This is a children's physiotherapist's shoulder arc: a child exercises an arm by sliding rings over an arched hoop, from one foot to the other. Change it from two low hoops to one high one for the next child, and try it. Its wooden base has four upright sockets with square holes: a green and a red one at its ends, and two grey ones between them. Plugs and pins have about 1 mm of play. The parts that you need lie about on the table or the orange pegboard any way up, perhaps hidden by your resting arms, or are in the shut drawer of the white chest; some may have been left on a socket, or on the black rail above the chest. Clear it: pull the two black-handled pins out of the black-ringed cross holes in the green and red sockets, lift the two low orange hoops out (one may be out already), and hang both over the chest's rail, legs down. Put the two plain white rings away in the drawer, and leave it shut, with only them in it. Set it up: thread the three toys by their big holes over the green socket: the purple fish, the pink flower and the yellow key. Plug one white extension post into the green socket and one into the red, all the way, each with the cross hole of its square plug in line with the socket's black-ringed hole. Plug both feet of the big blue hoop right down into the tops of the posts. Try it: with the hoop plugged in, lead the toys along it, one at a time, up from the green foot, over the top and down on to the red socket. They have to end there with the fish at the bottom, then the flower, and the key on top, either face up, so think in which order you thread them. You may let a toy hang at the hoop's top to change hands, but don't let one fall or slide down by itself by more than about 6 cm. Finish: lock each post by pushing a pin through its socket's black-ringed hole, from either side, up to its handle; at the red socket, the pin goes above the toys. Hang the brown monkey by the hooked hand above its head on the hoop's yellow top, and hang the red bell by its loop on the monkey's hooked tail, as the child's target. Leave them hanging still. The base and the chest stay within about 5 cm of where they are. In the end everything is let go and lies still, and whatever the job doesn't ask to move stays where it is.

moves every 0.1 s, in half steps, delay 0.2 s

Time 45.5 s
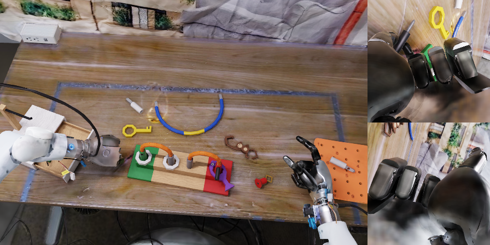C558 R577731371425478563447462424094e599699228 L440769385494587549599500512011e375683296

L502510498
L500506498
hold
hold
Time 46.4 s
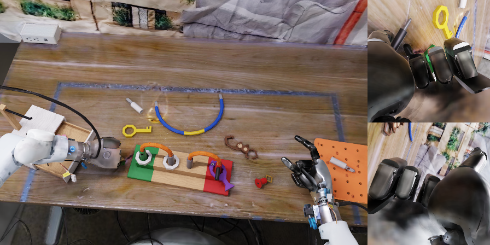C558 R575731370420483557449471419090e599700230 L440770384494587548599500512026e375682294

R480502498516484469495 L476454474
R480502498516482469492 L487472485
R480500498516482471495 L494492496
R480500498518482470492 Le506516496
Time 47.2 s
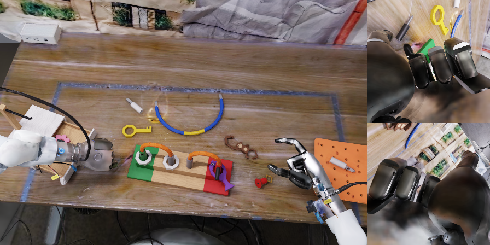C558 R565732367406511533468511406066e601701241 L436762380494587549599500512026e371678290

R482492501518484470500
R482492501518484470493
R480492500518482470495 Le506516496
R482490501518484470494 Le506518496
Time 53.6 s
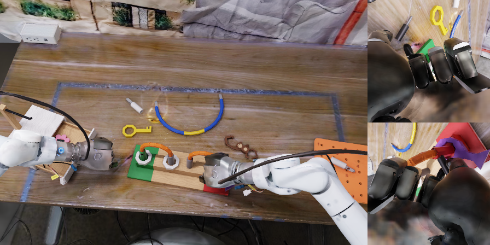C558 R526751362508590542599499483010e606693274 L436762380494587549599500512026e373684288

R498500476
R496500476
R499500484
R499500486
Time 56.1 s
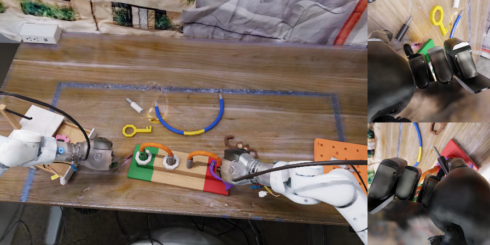C558 R540740362517588544594500465010e613686263 L436762380494587549599500512026e373684288

R557540534500512500493
R555540534502510500493
R555544532500510500493
R531532516
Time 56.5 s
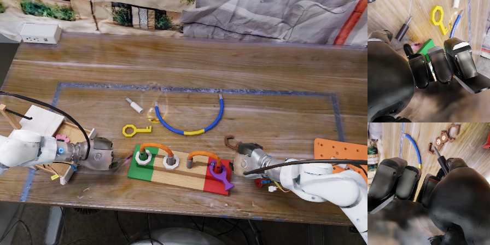C558 R551746370521587545591500458010e612687261 L436762380494587549599500512026e373684288

R532532518
R538536527502502502493
R555546534500506500493
R532532518
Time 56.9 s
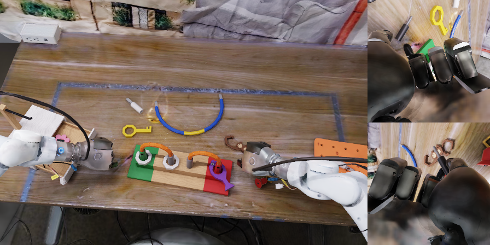C558 R559753374522586545589500455010e612688262 L436762380494587549599500512026e373684288

R532528520
R540532529500502500493
R553540532
R534528519
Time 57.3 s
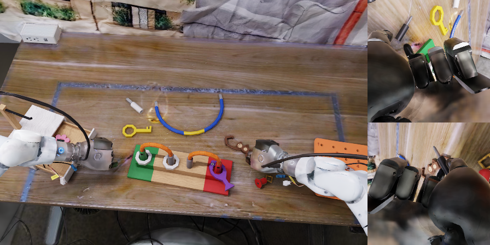C558 R567759379524587544588500453010e611689264 L436762380494587549599500512026e373684288

R523524514
R521526514
R523526514
R517522513
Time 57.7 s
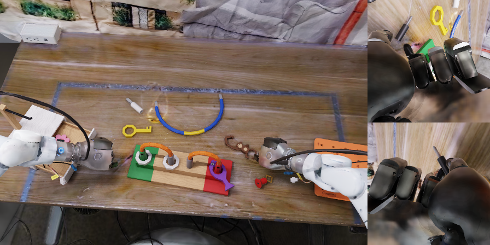C558 R573764383524587544588500453010e610689266 L436762380494587549599500512026e373684288

R513518511
R509514507
R504514504
R502516502
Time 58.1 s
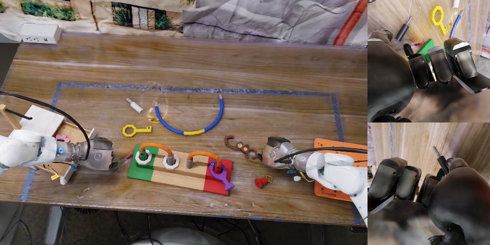C558 R576767385524587544588500453010e610690268 L436762380494587549599500512026e373684288

R502518500
R502518500
R502514502
R500508502
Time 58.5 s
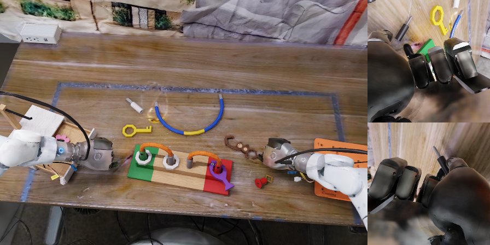C558 R577770385524587544588500453010e609690269 L436762380494587549599500512026e373684288

R500504500
hold
hold
hold
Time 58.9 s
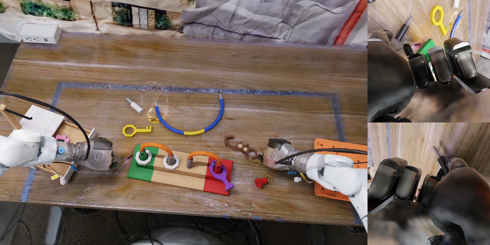C558 R577771385524587544588500453010e609691269 L436762380494587549599500512026e373684288

hold
R498502500500500500522 L506484500494492496500
R498502500500500500522 L514468501489486491500
R500478500500500500515 L521450506487480485500
R500456500 L523438510485474483500
R502438502 L523438512483472483500
R504436504 L521444512483472483500
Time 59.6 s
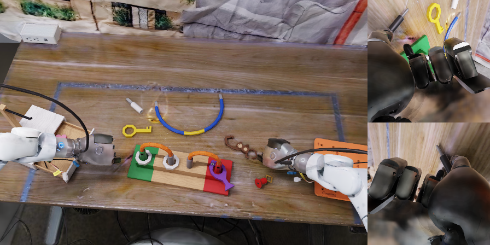C558 R577768385523587543588500452025e610690269 L441754379497592538596493526026e374685289

R502460504 L521458510483472483500e496494500
R502484502 L521468508483472483500e494492495
L520480504481472484500
L526482502480472482500
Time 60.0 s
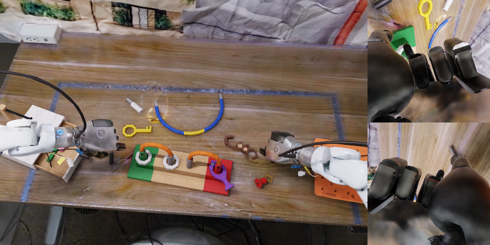C558 R577760385524587544588500452025e611687269 L446744380503597525588485546026e375687289

L526482502481472484500
L526480502481472484500
L528480502480472482500
L528480502480472482500
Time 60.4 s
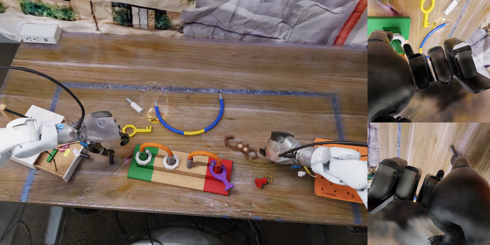C558 R577760385524587544588500453025e611687269 L451740381512599512574483565026e375688286

L528480502480472482500
L528480500480472482500
L530480500480472482500
L530480500480472482500
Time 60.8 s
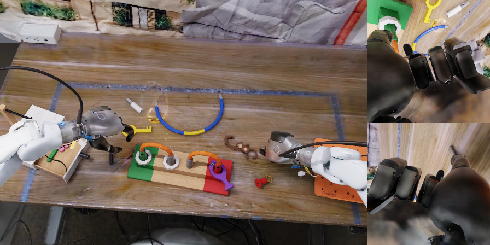C558 R577760385524587544588500453025e611687269 L457736381524597502557485581026e376691282

L532478499480472482500
L530478500482474481500
L520484498491484489500
L516486499491488491500
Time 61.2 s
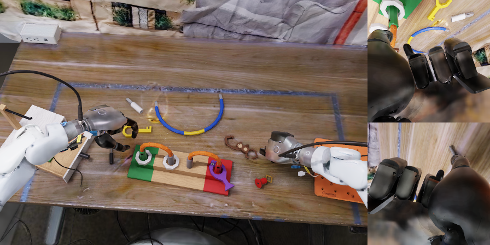C558 R577760385524587544588500453025e611687269 L462732382537593494538491592026e378696278

L516484499489486491500
L516486501491486491500
L514486499493490491500
L510492497496494494500
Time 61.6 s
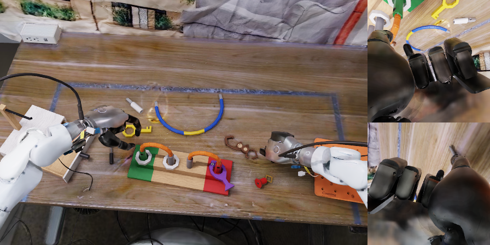C558 R577760385524587544588500453025e611687269 L465730382543590492529495596026e380698276

L508492499496494494500
L510490499494490495500
L512488501491488493500
L510492499496494494500
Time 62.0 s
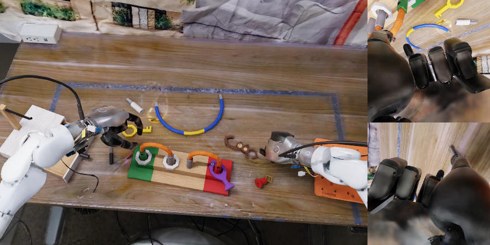C558 R577760385524587544588500453025e611687269 L467729382547588491523498597026e381700275

L506496498
hold
hold
hold
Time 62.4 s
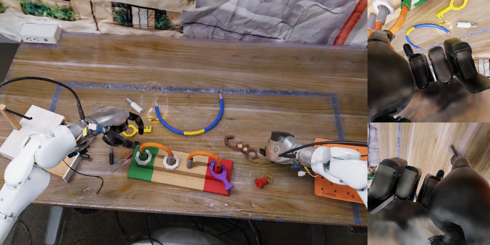C558 R577760385524587544588500453026e611687269 L468728381549586491520499598026e382702275

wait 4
L508512499
L516526499
L520534494
L516530495
L514524495
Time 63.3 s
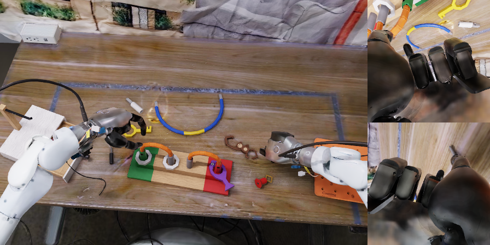C558 R577760385524587544588500453026e611687269 L470731381550586491520499598026e383702275

L510520497
L508518497
L508516497
L508514497
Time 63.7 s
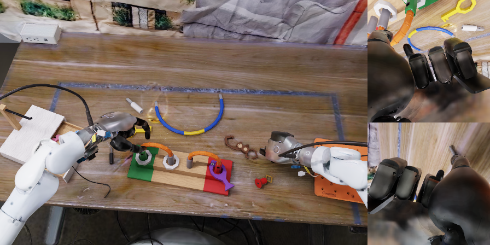C558 R577760385524587544588500453026e611687269 L472734381550586491520499598026e384704274

L508516497
L506514500
L504508498498500502472
L502504500498500502472
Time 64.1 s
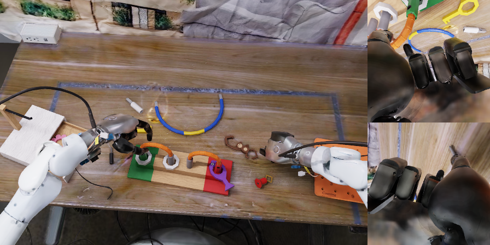C558 R577760385524587544588500453026e611687269 L474737380550586491520499598026e385704274

L500500502500500500493
L500500500500500500493
L500500500500500500493
hold
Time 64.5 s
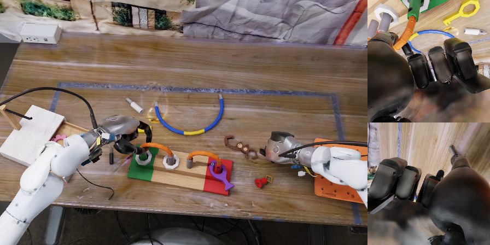C558 R577760385524587544588500453026e611687269 L474737380549586490520500598010e385705274

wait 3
L500494500
L500486500
L500474500
L500466500
L500462502
L500462502
L500476502
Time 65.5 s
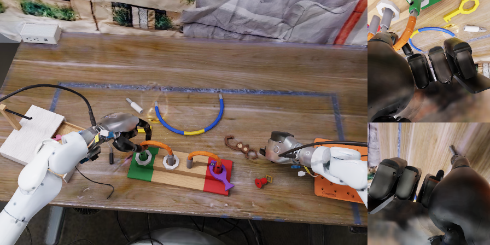C558 R577760385524587544588500453026e611687269 L474732380550586490520500598010e385704275

L500490502
hold
hold
L484490505500494500493
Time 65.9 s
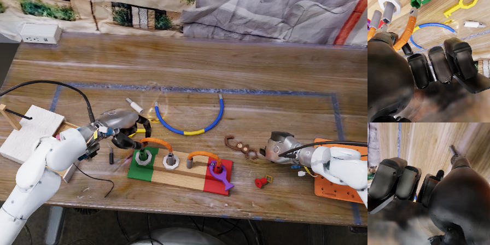C558 R577760385524587544588500453026e611687269 L474729380550586490520500598010e384703275

L468482507500488500493
L445482510500482502493
L433488511500478502493
L431492514500476502493
L431492514500476502493
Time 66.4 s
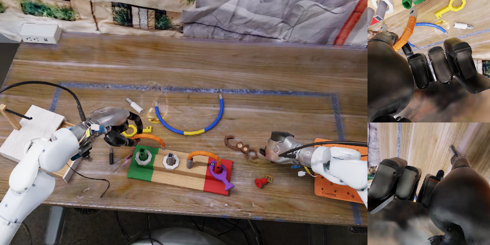C558 R577760385524587544588500453026e611687269 L465726382550587496509500600010e383703272

L429492514500474500493
L425492514500474500493
L452496508500484500493
L453494510500484500493
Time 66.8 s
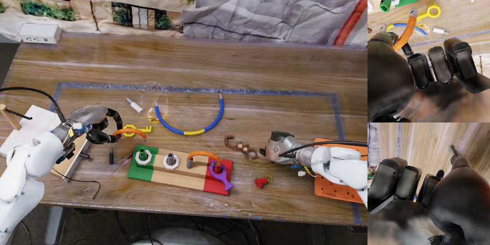C558 R577760385524587544588500453026e611687269 L451725385549587504491500600010e382702266

L441494513500478500493
L425492516500472502493
L452494508500484500493e493492487
L454494508500484500493e493492489
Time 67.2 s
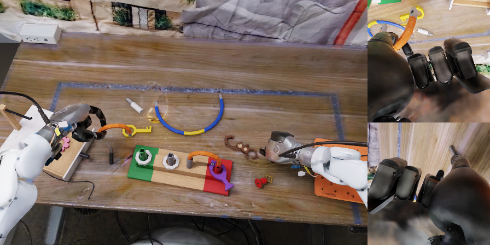C558 R577760385524587544588500453026e611687269 L439723388547587511477500597010e381702262

L439494511500478502493
L425492514500474500493
L454494508500484500493
L453496510500484500493
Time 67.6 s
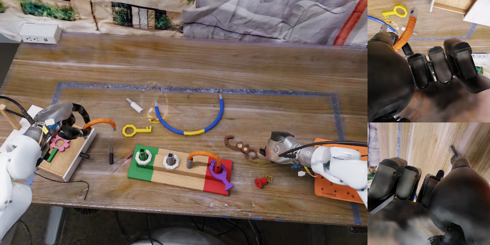C558 R577760385524587544588500453026e611687269 L429722390546587517464500593010e381702260

L441494511500478500493
L425494514500474500493
L454496508500484500493
L455498510500484500493
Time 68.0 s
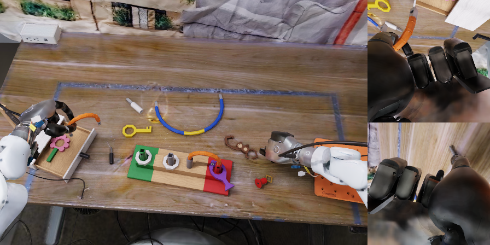C558 R577760385524587544588500453026e611687269 L417721392543587524451500587010e381702260

L439496513500478500493
L425494516502472500493
L453494512502484500493
L457498510500484500493
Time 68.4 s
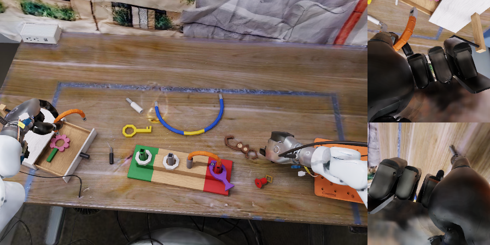C558 R577760385524587544588500453026e611687269 L406720395538587530439500579010e381702260

L441496513500478500493
L427496516500474500493
L457498512500484498493
L457502512502484500493
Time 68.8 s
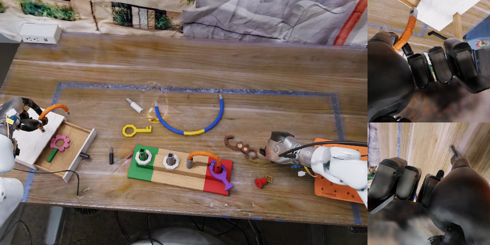C558 R577760385524587544588500453026e611687269 L395719397534587535429500570010e382702262

L441508513502478500493
L427512514500474498493
L429518516500474498493
L437518515500476500493
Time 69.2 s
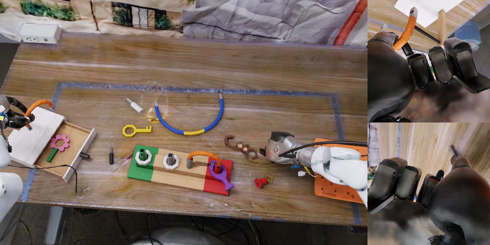C558 R577760385524587544588500453026e611687269 L384720399530587540420500559010e382703265

L449522512500482498493
L461518509500486498493
L472512506500490500493
L478508506500492500493
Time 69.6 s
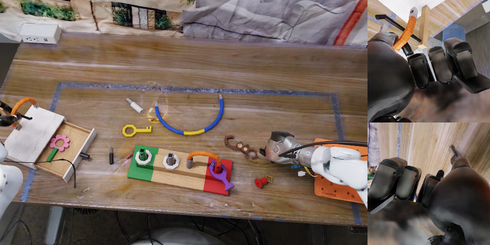C558 R577760385524587544588500453026e611687269 L373723401524586544412500548010e384704269

L478508506500492500493
L478510504500492500493
L482508503500494500493e517514509
L486508503500494500493e519514509
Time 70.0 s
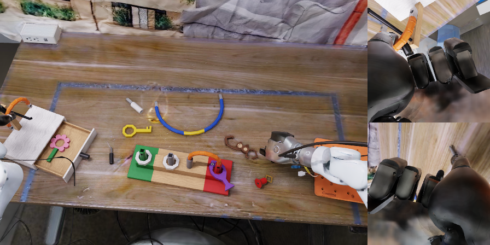C558 R577760385524587544588500453026e611687269 L369725403522586545410500543010e385705271

L490508505
L486506505500496500493
L486506503500494500493
L492502503
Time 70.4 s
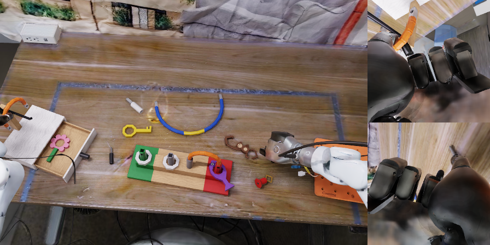C558 R577760385524587544588500453026e611687269 L366726403520586546408500540010e387707272

hold
hold
hold
hold
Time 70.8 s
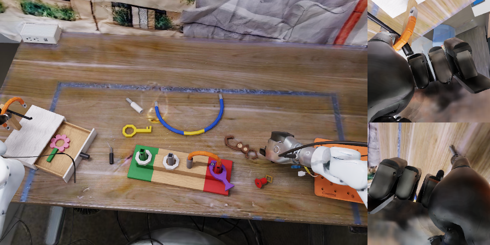C558 R577760385524587544588500453026e611687269 L365726403519586546408500538010e387707273

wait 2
L500510500
L500518500498500498493
L500522498
L500516500
L502514500
L500516500
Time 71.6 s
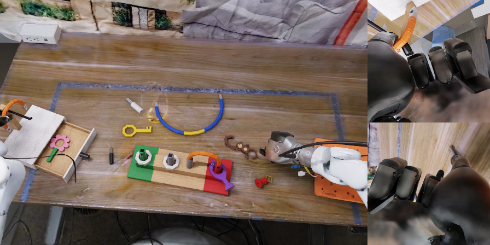C558 R577760385524587544588500453026e611687269 L365729404520587546408501538010e388708272

L502518498498500500493e518514503
L502518498e520514502
L504510500498500498521
L500502500500500498521
